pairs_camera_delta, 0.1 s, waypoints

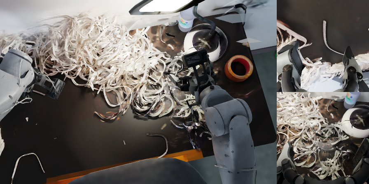R 162 -76 882, -29 -58 76, 94 -32 11, 121. L -397 -17 1018, -14 20 97, -36 90 -24, 78. Camera 1044, 0 -26 -97

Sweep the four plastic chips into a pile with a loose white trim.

L: position x=+5 y=+15 z=+34 rotation rx=+0.0 ry=-1.3 rz=+0.3 grip=-41
